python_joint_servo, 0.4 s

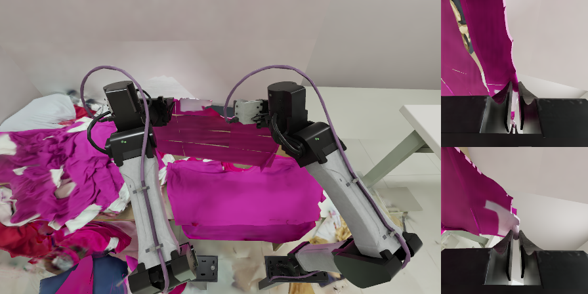R joints 32 78 100 -44 30 -79, 365 -103 445, 95 -1 -32, 32 0 95, 9. L joints 20 74 97 -43 20 -83, 364 228 450, 95 -1 -31, 31 0 95, 9. Camera -108 70 822, 63 1 -78, 1 -100 -1
right.servo_j([0.555, 1.367, 1.751, -0.761, 0.528, -1.377])
right.gripper.move(0.009)
left.servo_j([0.356, 1.284, 1.698, -0.744, 0.346, -1.455])
left.gripper.move(0.009)

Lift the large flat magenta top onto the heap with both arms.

right.servo_j([0.555, 1.367, 1.750, -0.761, 0.528, -1.377])
right.gripper.move(0.000)
left.servo_j([0.352, 1.290, 1.699, -0.756, 0.339, -1.457])
left.gripper.move(0.000)
